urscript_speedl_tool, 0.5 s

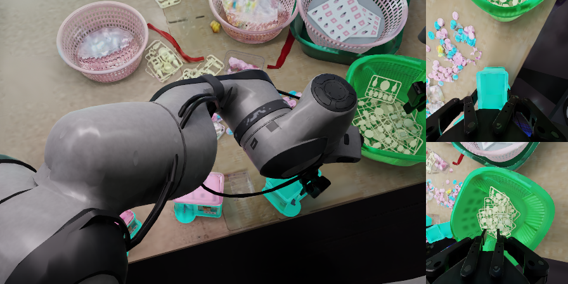R 441 831 479, -24 97 -4, 93 24 28, 28. L 170 885 331, -1 100 -1, 64 0 -77, 71. Camera 955, 0 90 43, 100 0 0

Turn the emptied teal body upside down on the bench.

speedl(in_tool([0.002, -0.108, -0.045, 0.45, 0.15, 0.11]), a=5) # right
rq_move(163) # right
speedl(in_tool([-0.008, -0.014, -0.098, -0.15, 0.16, -0.11]), a=5) # left
rq_move(165) # left
